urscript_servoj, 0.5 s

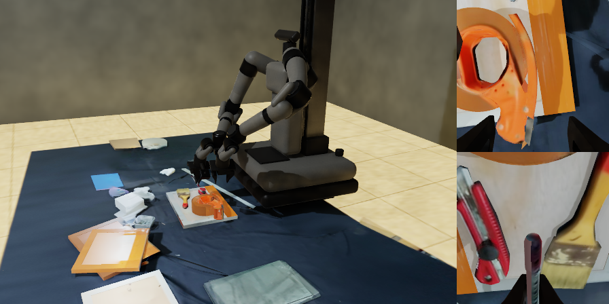R joints -21 14 -62 -91 -68 62 -82, 418 -30 105, 9 -15 -98, 100 0 9, 8. L joints -53 56 -81 -103 7 18 -43, 359 141 173, -5 -32 -95, -99 15 0, 47. Camera 871 1637 880, -32 -88 -34, -94 34 0
servoj([-0.3652, 0.2510, -1.0882, -1.5906, -1.1897, 1.0882, -1.4293]) # right
rq_move(232) # right
servoj([-0.9184, 0.9745, -1.4062, -1.8005, 0.1206, 0.3089, -0.7575]) # left
rq_move(122) # left

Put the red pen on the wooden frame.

servoj([-0.2966, 0.2062, -1.0474, -1.5026, -1.1964, 1.0375, -1.3526]) # right
rq_move(249) # right
rq_move(119) # left
